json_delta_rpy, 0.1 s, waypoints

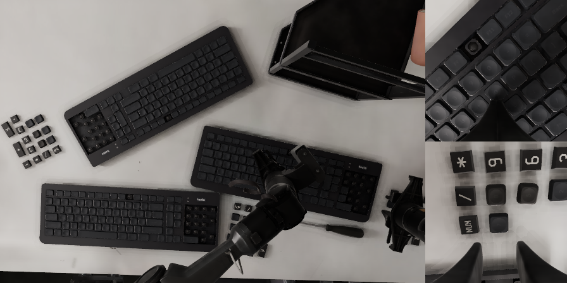R 248 -388 33, -1 1 -100, -98 19 1, 30. L 314 -125 26, 8 -10 -99, -80 -60 0, 0. Camera 470 14 872, -10 2 -99, 3 -100 -2

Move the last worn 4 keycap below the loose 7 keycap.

{"right": {"position": {"x": 31.3, "y": 97.1, "z": 3.1}, "rotation": {"roll": -0.4, "pitch": 0.6, "yaw": -0.2}, "grip": 0.31}, "left": {"position": {"x": -8.3, "y": 10.6, "z": -26.8}, "rotation": {"roll": 2.4, "pitch": 2.5, "yaw": -0.4}}}
